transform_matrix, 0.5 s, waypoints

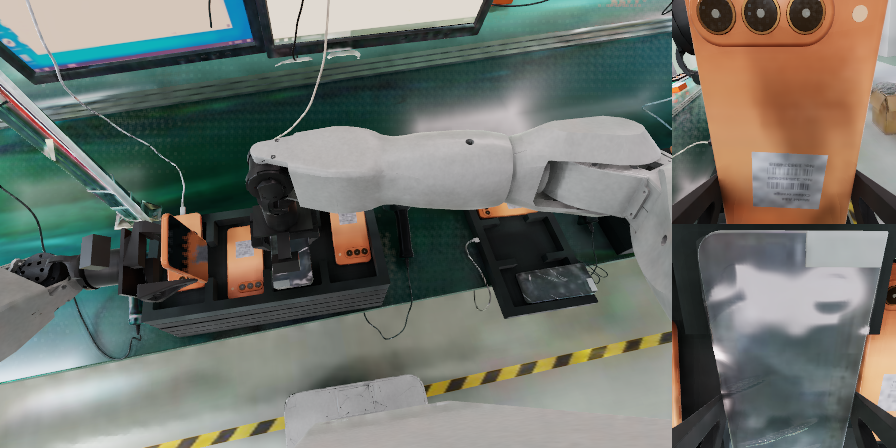R 444 108 200, -11 0 -99, -1 100 0, 75. L 394 260 305, 0 -100 0, -99 0 -16, 75. Base. Head -9 63. Camera 168 49 803, 45 -6 -89, -15 -99 -1
right matrix: -0.994 -0.009 -0.107 0.444 -0.009 1.000 0.003 0.108 0.107 0.004 -0.994 0.200; gripper: 0.075
left matrix: -0.162 -0.987 -0.003 0.394 -0.003 0.004 -1.000 0.260 0.987 -0.162 -0.004 0.305; gripper: 0.075
base: 0.000 0.000 0.000
head: -0.150 1.102

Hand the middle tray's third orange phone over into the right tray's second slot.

right matrix: -0.994 0.004 -0.106 0.449 0.004 1.000 0.002 0.102 0.106 0.002 -0.994 0.181; gripper: 0.035
left matrix: -0.161 -0.987 -0.004 0.394 -0.004 0.005 -1.000 0.260 0.987 -0.161 -0.005 0.305; gripper: 0.035
